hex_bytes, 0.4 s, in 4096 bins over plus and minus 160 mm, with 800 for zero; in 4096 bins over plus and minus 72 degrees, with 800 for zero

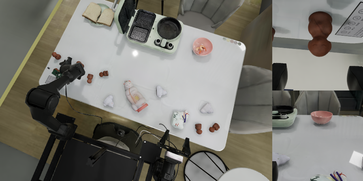R 205 761 -68, 35 11 93, 94 -4 -34, 84. L -464 850 314, -76 61 22, -26 2 -96, 55. Camera 944, 0 98 21, 100 0 0

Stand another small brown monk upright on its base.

8008008008008008000009958006618B0A5E5D2411
